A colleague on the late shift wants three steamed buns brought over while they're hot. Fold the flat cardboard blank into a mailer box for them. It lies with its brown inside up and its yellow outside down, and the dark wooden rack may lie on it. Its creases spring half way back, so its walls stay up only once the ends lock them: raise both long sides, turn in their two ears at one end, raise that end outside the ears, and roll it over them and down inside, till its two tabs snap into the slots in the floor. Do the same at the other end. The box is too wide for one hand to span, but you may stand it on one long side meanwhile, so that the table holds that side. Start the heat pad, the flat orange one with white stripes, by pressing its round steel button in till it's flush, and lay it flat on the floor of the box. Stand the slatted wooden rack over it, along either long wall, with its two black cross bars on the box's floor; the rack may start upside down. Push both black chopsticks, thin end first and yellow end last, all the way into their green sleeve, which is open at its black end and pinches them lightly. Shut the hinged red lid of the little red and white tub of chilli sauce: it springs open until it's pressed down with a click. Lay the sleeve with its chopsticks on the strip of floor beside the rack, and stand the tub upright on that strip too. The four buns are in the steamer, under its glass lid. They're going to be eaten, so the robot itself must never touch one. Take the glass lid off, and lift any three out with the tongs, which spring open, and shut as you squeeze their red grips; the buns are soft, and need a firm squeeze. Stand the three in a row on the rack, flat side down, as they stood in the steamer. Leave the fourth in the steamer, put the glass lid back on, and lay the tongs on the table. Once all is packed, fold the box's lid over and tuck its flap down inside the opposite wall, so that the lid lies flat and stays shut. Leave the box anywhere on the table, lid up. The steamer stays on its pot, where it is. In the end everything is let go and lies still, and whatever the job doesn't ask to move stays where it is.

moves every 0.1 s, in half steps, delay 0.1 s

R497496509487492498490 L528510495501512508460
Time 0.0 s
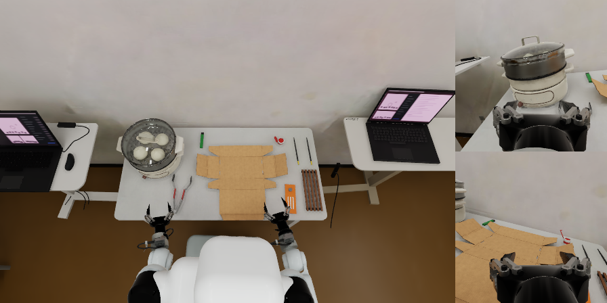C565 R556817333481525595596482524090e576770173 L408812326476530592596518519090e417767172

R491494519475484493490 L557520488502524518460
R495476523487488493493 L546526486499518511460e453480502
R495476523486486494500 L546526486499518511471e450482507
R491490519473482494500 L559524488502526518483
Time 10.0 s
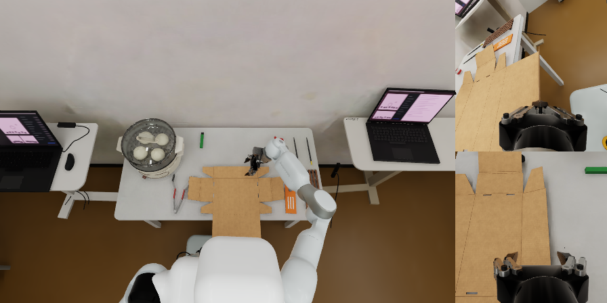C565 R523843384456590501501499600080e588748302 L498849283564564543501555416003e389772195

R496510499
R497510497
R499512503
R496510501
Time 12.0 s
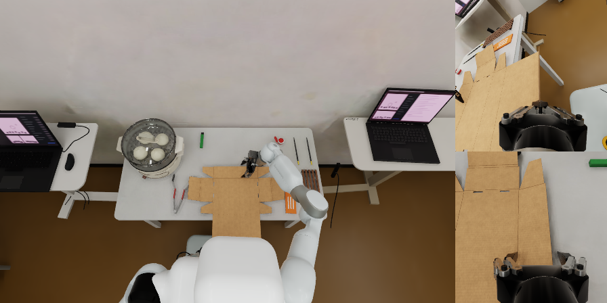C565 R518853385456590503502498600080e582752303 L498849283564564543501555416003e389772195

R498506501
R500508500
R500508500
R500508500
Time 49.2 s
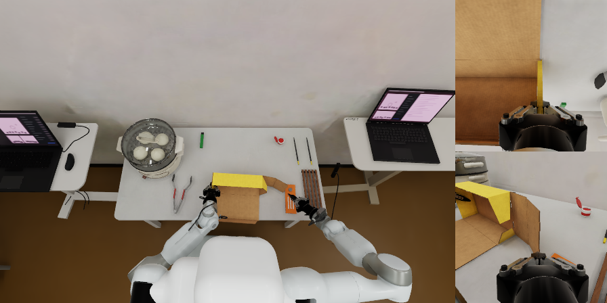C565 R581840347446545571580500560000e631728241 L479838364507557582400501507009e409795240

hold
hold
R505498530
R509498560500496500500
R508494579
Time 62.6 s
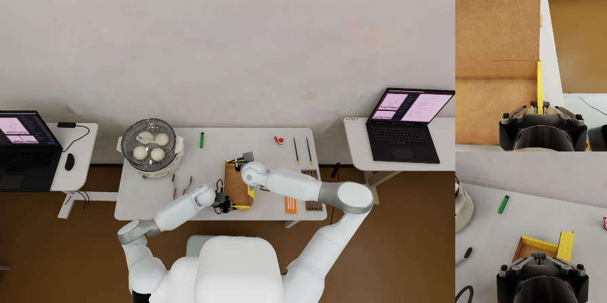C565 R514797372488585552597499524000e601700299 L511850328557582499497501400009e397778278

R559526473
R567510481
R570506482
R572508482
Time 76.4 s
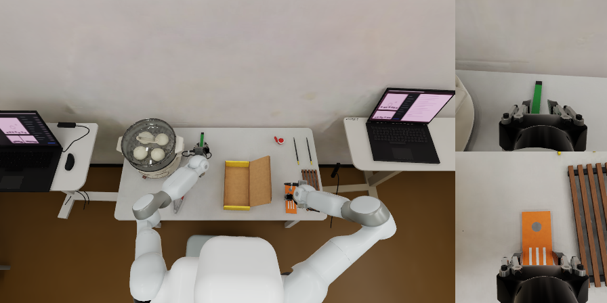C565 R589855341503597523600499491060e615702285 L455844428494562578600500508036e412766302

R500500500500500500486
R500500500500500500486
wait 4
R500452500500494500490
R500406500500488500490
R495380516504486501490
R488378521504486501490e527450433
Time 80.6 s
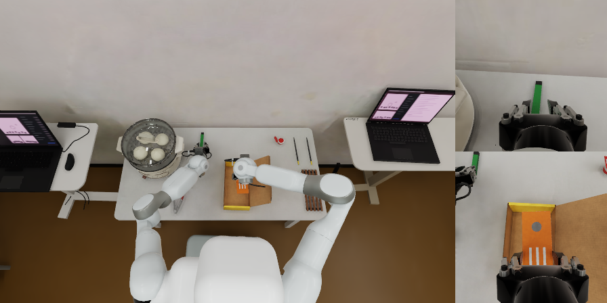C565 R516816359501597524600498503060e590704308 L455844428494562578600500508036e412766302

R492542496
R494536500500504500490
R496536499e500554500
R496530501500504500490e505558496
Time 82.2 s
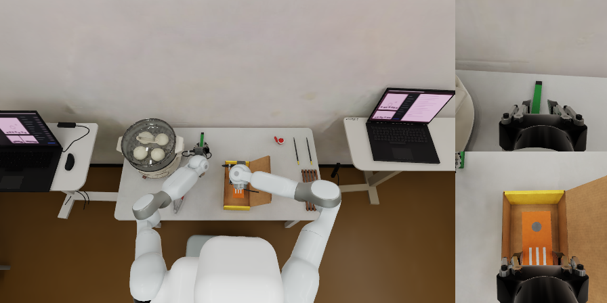C565 R513833358502597523600499497060e588727308 L455844428494562578600500508036e412766302

R505498503
R503498503
hold
hold
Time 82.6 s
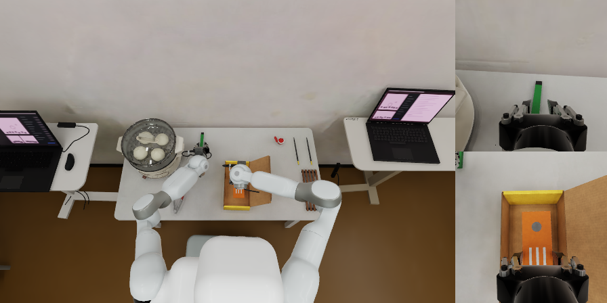C565 R513833358502597523600499497060e589727308 L455844428494562578600500508036e412766302

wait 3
R505530503
R510556505
R512568498
R505550496e494536495
R501540496e492534496
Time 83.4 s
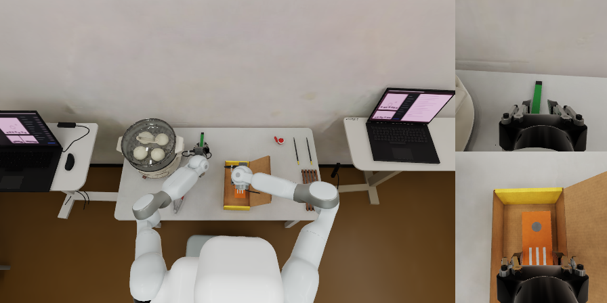C565 R516842360502597524600499496060e588731307 L455844428494562578600500508036e412766302

R494536494
R494534494
R494528495
R496522495
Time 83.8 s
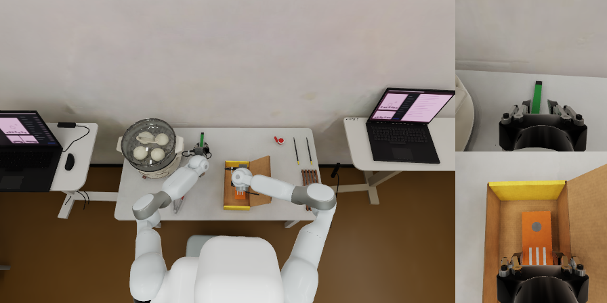C565 R516848360502597523600499496060e587735307 L455844428494562578600500508036e412766302

R494518495
R492518496
R494518495
R494518495
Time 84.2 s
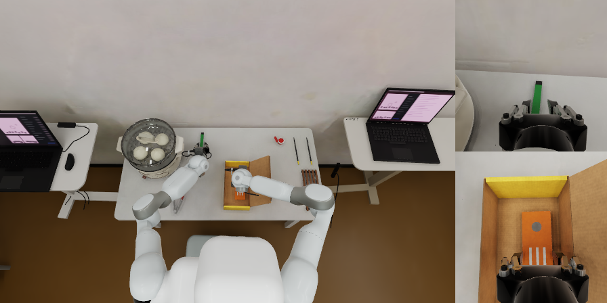C565 R516851360502597523600499496060e586737307 L455844428494562578600500508036e412766302

R495514497
R495508497500502500514
R497504497500502500508
R496504495498500501505
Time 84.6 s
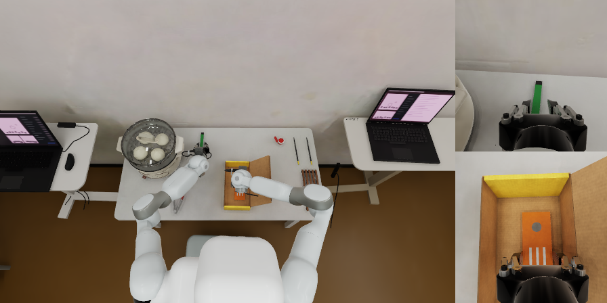C565 R516853360502597524600499495064e586738307 L455844428494562578600500508036e412766302

R496504495
R496504495
R496502495
R497502497
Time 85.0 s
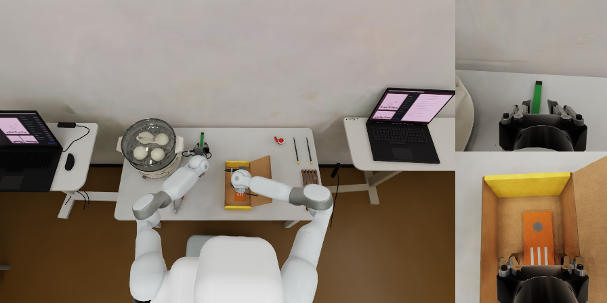C565 R516853360502597523600499495067e586738307 L455844428494562578600500508036e412766302

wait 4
R500458500
R500414500
R501386510
R504384511
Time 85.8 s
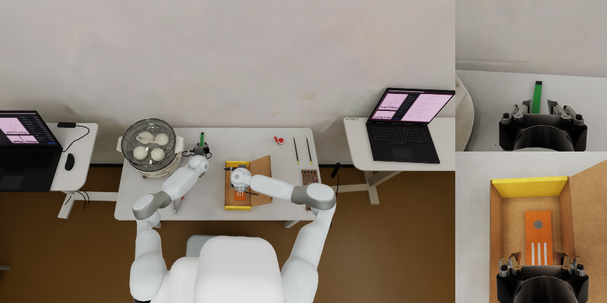C565 R515844358502598521600499496067e588734307 L455844428494562578600500508036e412766302

R516386518506500500472e534464487
R529386526508500499472e540464481
R538388526506500500481
R538386528506500500495
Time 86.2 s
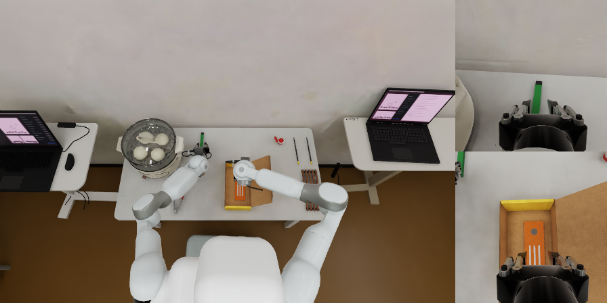C565 R518822360502597524600498497042e594725305 L455844428494562578600500508036e412766302

R548388531508502499500
R554392531508502499500
R575408531508500499500
R590420532509500501500
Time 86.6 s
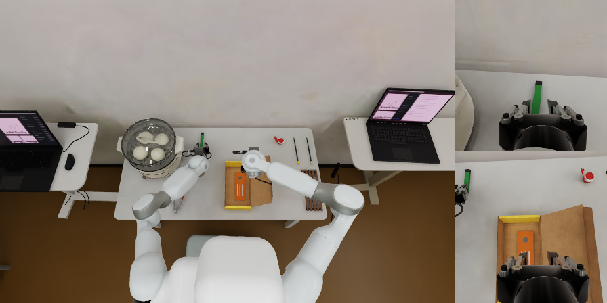C565 R527802364502596527600498498040e601716300 L455844428494562578600500508036e412766302

R594450525506504500500e553460448
R584472522506504500500e542464455
R581482516
R556488510
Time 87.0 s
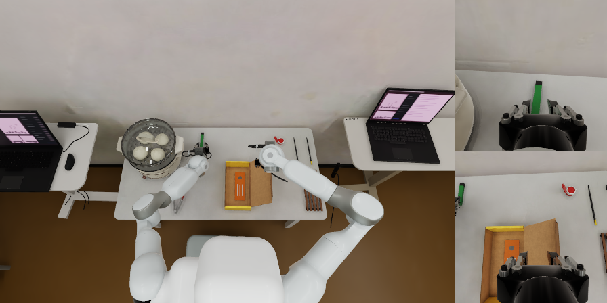C565 R543793369502595530600499498040e610710291 L455844428494562578600500508036e412766302

R556496510
R566502509504500501500
R583506510506502500500e534490454
R555506502e520484471
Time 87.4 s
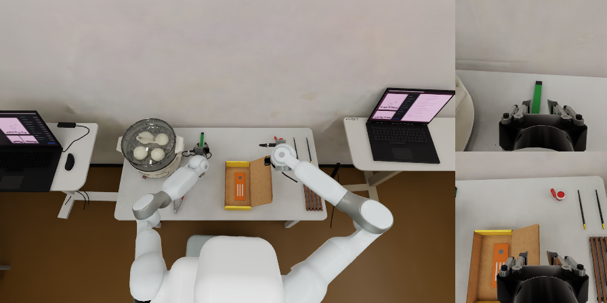C565 R554793371501595533600499498040e615710285 L455844428494562578600500508036e412766302

R556508499
R563514499
R578524496504504499500
R553516496
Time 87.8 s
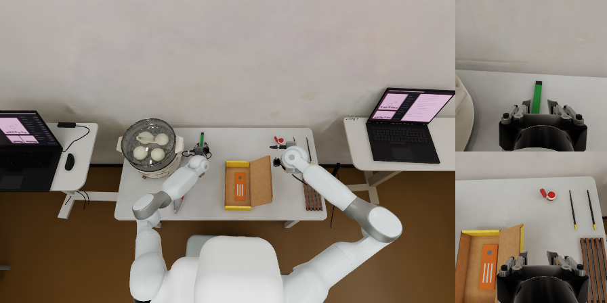C565 R565796371502594534600499498040e620709278 L455844428494562578600500508036e412766302

R546524487e516490470
R552532486502500499500e518492463
R570538482504502499500
R544524488
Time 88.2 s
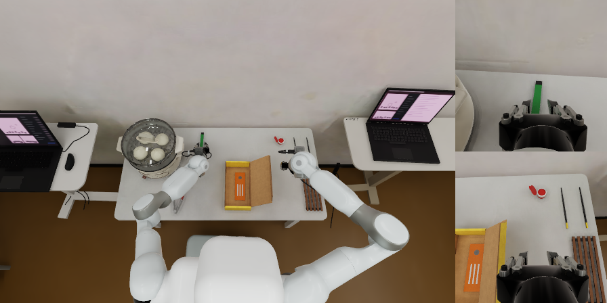C565 R575802369502593536600499498040e623708272 L455844428494562578600500508036e412766302

R540530481
R544540480502500499500e513498469
R558552471502502499500e515498460
R540530481
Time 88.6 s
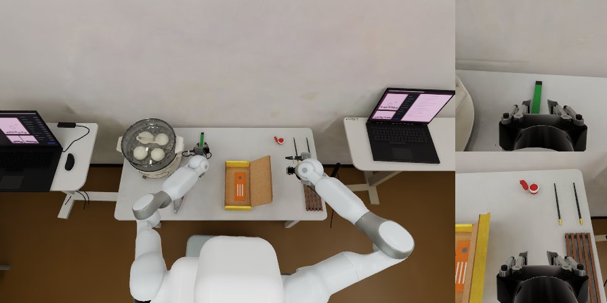C565 R583809366502593537600499498040e626710266 L455844428494562578600500508036e412766302

R537528484502502499500
R543538482
R556554470502502499500
R540534479
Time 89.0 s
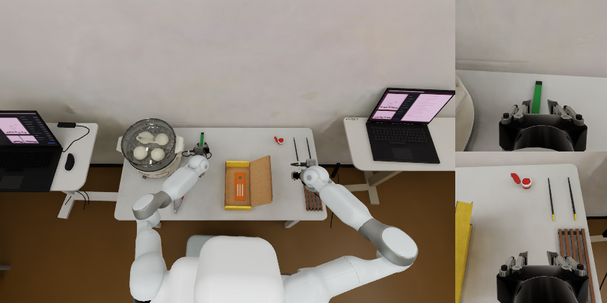C565 R591817362502592539600499498040e628711260 L455844428494562578600500508036e412766302

R539534477e506494479
R545540482504500501500e506494479
R559548475
R540530481
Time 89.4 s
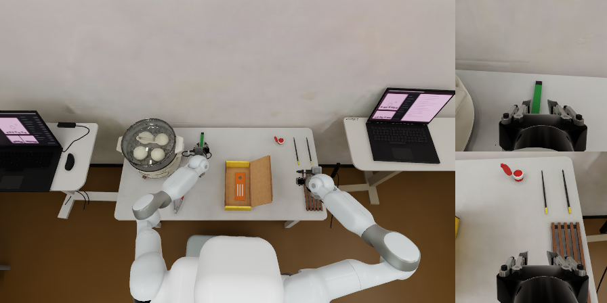C565 R598825358501591541600499499040e629711256 L455844428494562578600500508036e412766302

R538532482502502499500
R545540482
R556550470501502497500
R540534479
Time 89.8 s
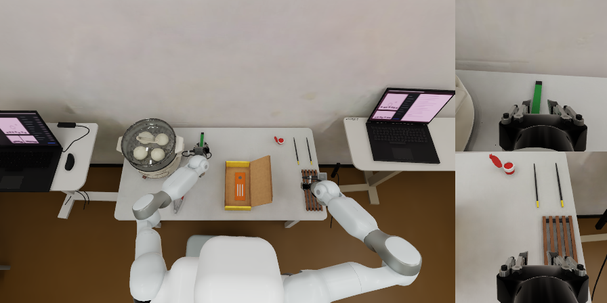C565 R606832355501590543600499499040e630713253 L455844428494562578600500508036e412766302

R531530480
R529526487
R531526486
R525520488502500499500
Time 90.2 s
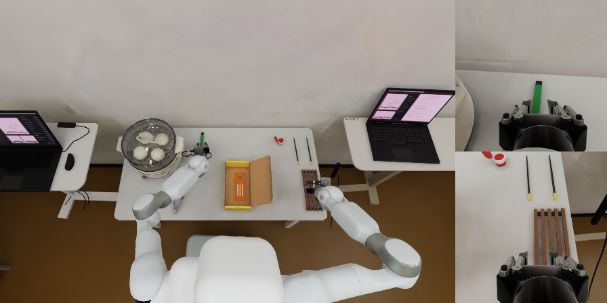C565 R612838352502590543600499498040e631714251 L455844428494562578600500508036e412766302

R522516491
R520514490
R517510493
R515510493
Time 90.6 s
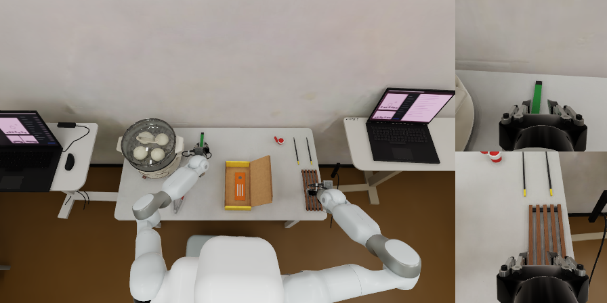C565 R615841351502590544600499499040e631714250 L455844428494562578600500508036e412766302

R515510493e499492503
R515510493e499492504
R509502501
R504498505
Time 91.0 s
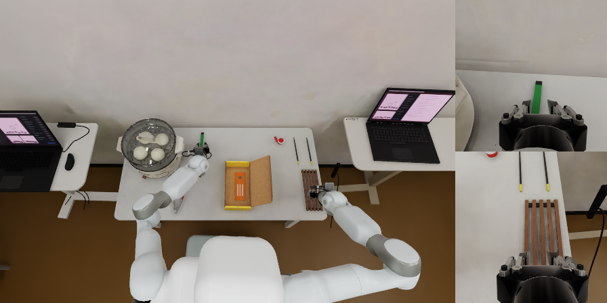C565 R617844349502590543600499498040e631713251 L455844428494562578600500508036e412766302

R501496504
R501496504
R501496504
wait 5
R503506503
R504510505
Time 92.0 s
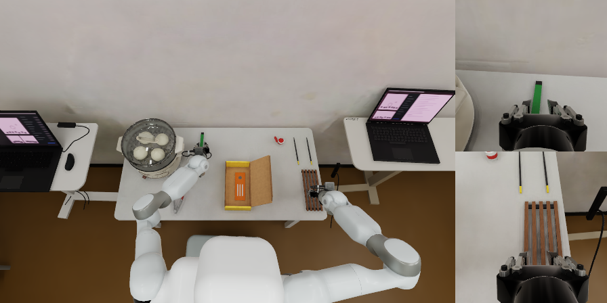C565 R617843350502590544600498498040e631713251 L455844428494562578600500508036e412766302

R501510504
R499512503501502502500
R499514504
R501512502
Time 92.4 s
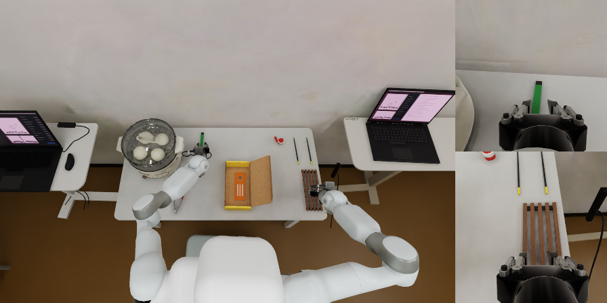C565 R618845351502589545600499497040e630713253 L455844428494562578600500508036e412766302

R499512504
R500514506
R499512503
R501512502
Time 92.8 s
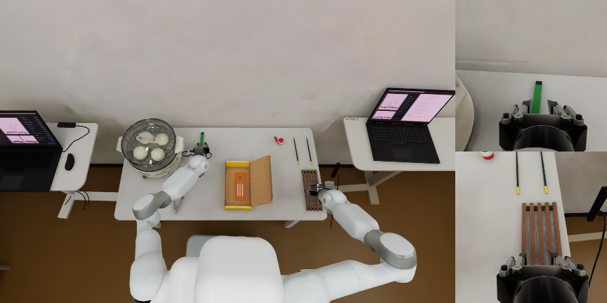C565 R618847352502589545600499497040e630714256 L455844428494562578600500508036e412766302

R499512504
R499510503
R499512504
R502514506
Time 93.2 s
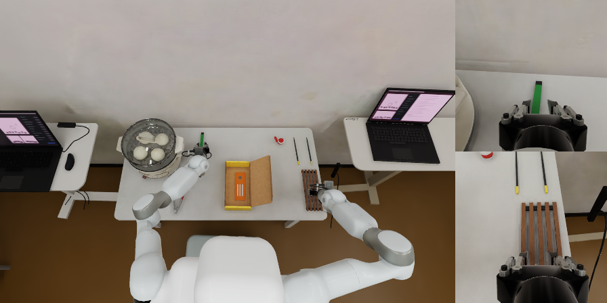C565 R619848353502589545600499497040e629714258 L455844428494562578600500508036e412766302

R501512502
R499512503
R497514505
R497516505
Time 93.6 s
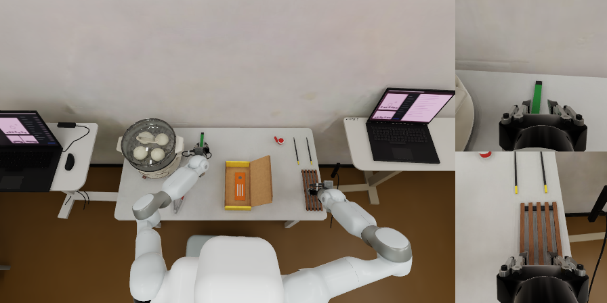C565 R619850355502589545600499497040e628714260 L455844428494562578600500508036e412766302

R497516505
R497516505
R497516505
R497512503
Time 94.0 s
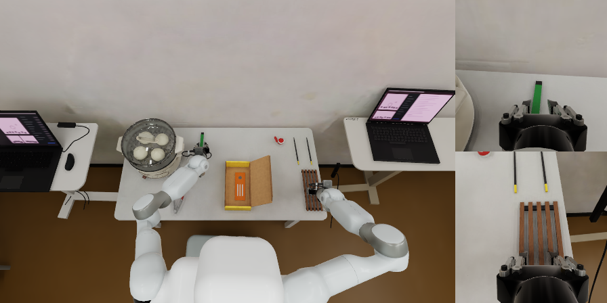C565 R619853356502589545600499497040e627715263 L455844428494562578600500508036e412766302

R498510501
R498508501
R497510499
R497510499
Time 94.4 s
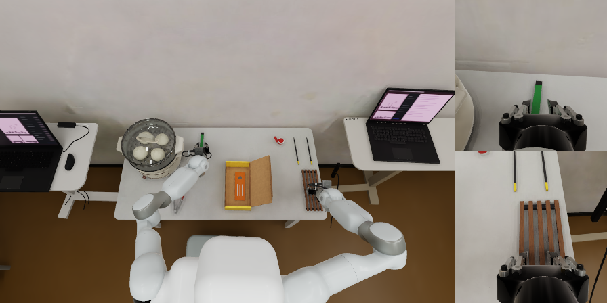C565 R619854356502590545600499497040e627716264 L455844428494562578600500508036e412766302

R497510499
R497510497
R500500500
R500500500500500500500
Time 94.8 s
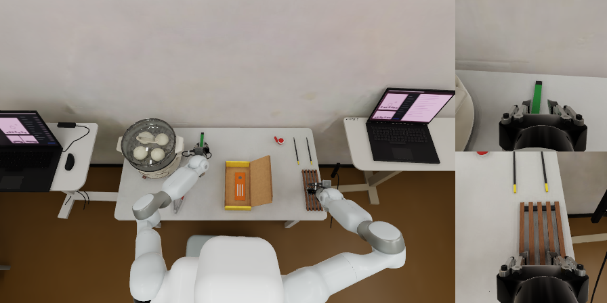C565 R619855357502589545600499497040e626716265 L455844428494562578600500508036e412766302

hold
hold
hold
hold
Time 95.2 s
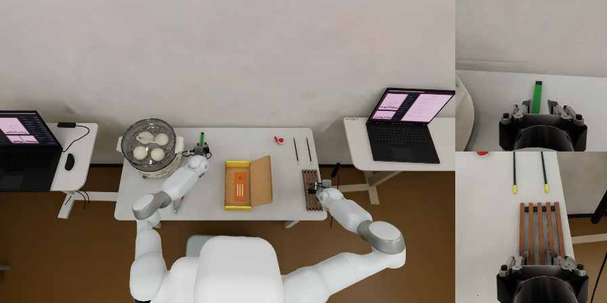C565 R619855357502589545600499497040e626716265 L455844428494562578600500508036e412766302

R499500498498500501475
R499496498496500499475
R500496500497500499483
R499496504500500500486
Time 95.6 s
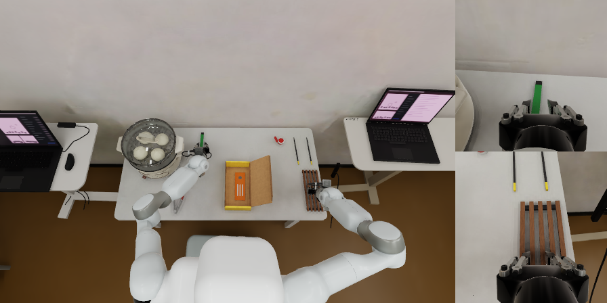C565 R619855357503590544600499497030e626716265 L455844428494562578600500508036e412766302

R499496503500500500486
R499496503500500500486
R499498503
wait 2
R499454503
R497408503
R480386510
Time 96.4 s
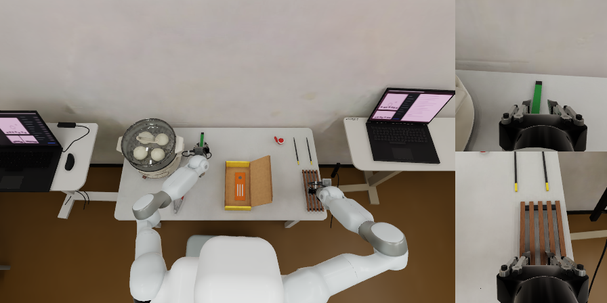C565 R619849356503591542600498498030e627714262 L455844428494562578600500508036e412766302

R462388512505502503490
R440396509
R433400508
R425408507
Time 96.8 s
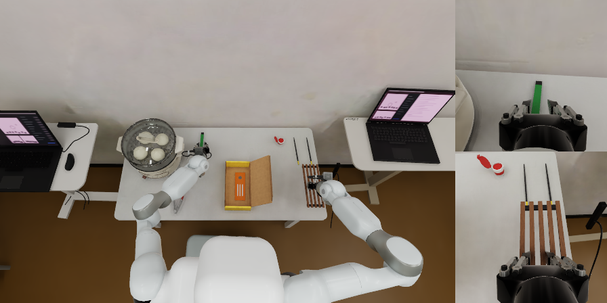C565 R611829356503591542600498497030e630711252 L455844428494562578600500508036e412766302

R423410510
R421412508
R421412508
R414416508
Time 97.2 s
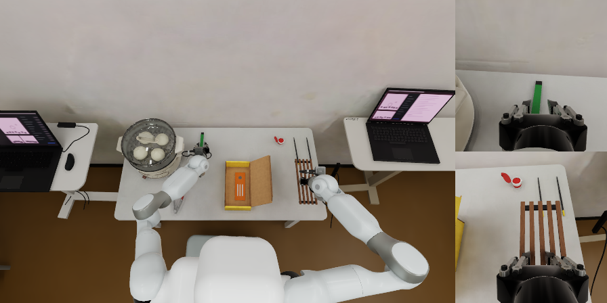C565 R596812356503590543600499496030e631709250 L455844428494562578600500508036e412766302

R413418509
R418436507
R427450508
R432460505e484458541
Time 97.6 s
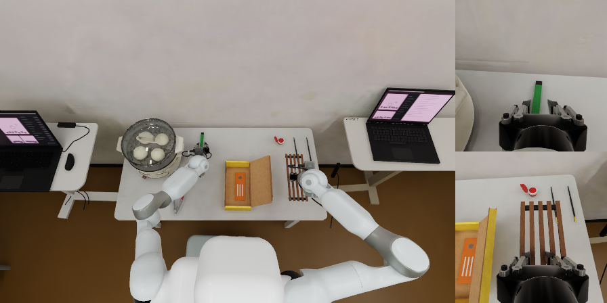C565 R580798357502590543600499496030e629705255 L455844428494562578600500508036e412766302

R458474505e488464527
R458480505
R442482502
R425478501
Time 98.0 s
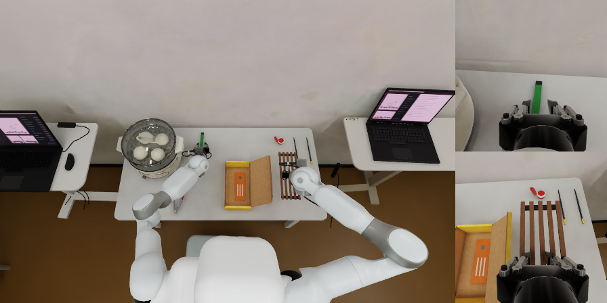C565 R570793357502590543600499496030e626699262 L455844428494562578600500508036e412766302

R453484502
R453492502
R440496502
R422496499
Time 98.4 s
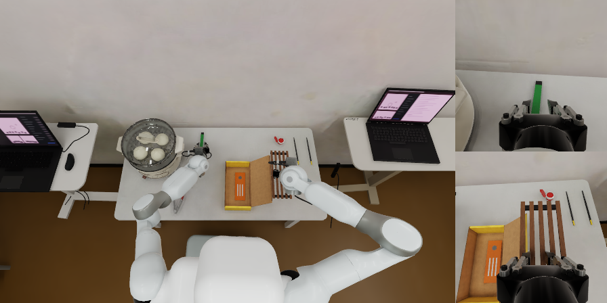C565 R559790358502590544600499496030e622694269 L455844428494562578600500508036e412766302

R451498499
R451500499
R439502500
R423502501
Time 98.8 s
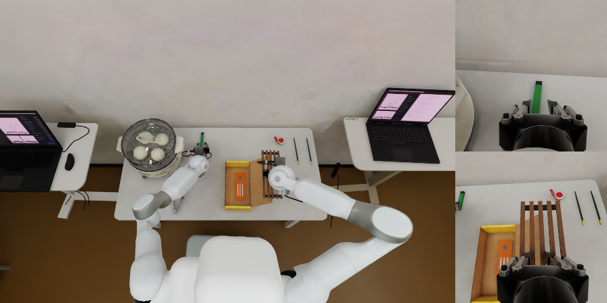C565 R547790357502590544600499496030e616691278 L455844428494562578600500508036e412766302

R452502500
R452508500e477516539
R439514500e468526550
R421520496
